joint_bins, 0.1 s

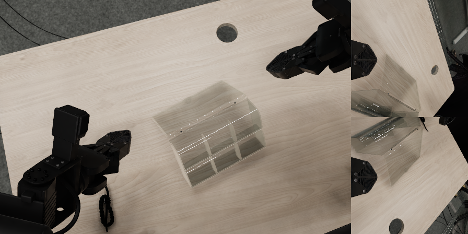R joints -11 -46 23 -96 -15 37 57, 422 -211 133, 13 64 -76, 86 -45 -23, 0. L joints 9 33 -15 -123 27 57 -17, 362 108 132, 42 -56 -72, -62 -75 23, 0. Camera 156 66 956, 26 -7 -96, -27 -96 0

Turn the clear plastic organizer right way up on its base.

127 128 130 129 129 127 130 0 128 129 127 128 128 128 128 0
